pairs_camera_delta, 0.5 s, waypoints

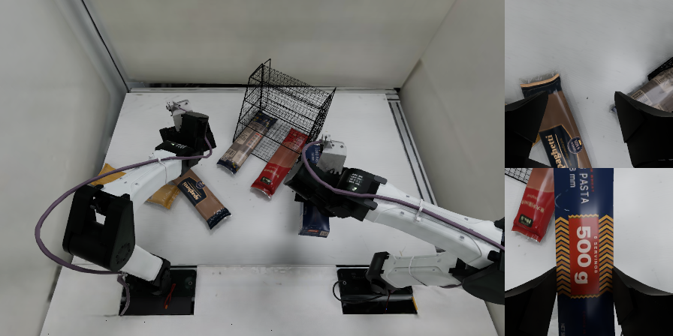R 169 60 740, 9 -23 97, 99 14 -6, 62. L -197 -78 882, -28 -37 89, 93 -32 16, 87. Camera 854, 0 -50 -87

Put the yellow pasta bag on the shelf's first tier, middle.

R: position x=-157 y=-23 z=+25 rotation rx=-0.1 ry=+4.2 rz=+2.0 grip=-40 | L: position x=-115 y=+65 z=-26 rotation rx=-3.9 ry=-15.7 rz=-28.3 grip=+1
